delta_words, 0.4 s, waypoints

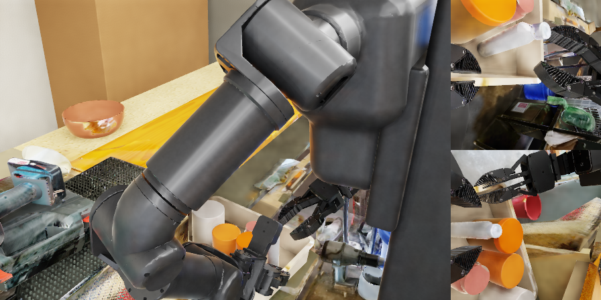R 158 673 906, -77 52 -38, -45 0 89, 52. L 133 742 816, 48 58 66, 79 5 -61, 7. Camera 804, 0 45 89, 100 0 0

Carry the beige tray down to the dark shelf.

R down 2 away 1 cw 8 tipleft 1 open 6 L left 25 away 19 ccw 2 tipleft 1 close 7
